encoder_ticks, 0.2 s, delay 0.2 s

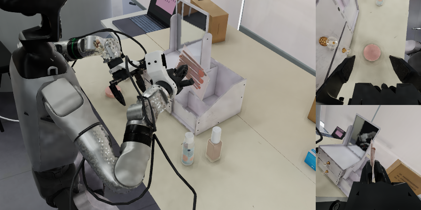R joints -23 -58 13 -42 35 28 -8, 328 -80 222, 86 52 1, 44 -74 51, 4. L joints -30 50 -21 -31 -17 60 -56, 244 65 56, 17 -65 -74, -97 -25 0, 79. Camera -95 -693 712, 38 67 -64, 87 -49 0
1783,1391,2202,1570,2449,2368,1960,4,1705,2617,1813,1693,1858,2728,1408,79

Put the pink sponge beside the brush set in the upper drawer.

1622,1687,2227,1723,2552,2524,1691,0,1704,2617,1813,1692,1857,2728,1407,80
